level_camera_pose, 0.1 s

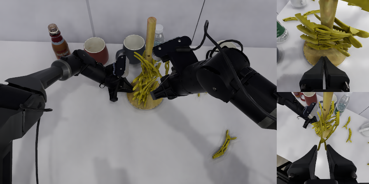R 84 458 307, -23 86 45, 89 0 46, 23. L -16 675 430, 72 70 1, -1 2 -100, 0. Camera 695, 2 85 53, 100 -2 0
R521615327477586545589500546023 L496669358572570501499502400000

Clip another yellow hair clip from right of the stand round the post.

R518616333477586545589500546000 L495671357570572500499501400000
